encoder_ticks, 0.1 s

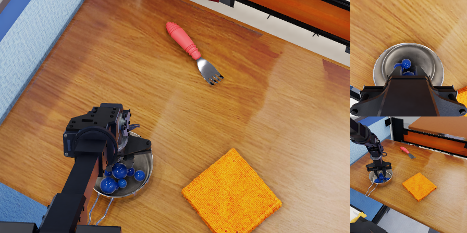R joints 25 11 32 1 43 -14, 257 125 28, 3 2 -100, 59 -80 0, 22. Camera 58 -77 779, 37 20 -91, 47 -88 0
2338,2170,2416,2054,2539,1887,22

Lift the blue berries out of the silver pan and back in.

2334,2153,2402,2061,2572,1881,0
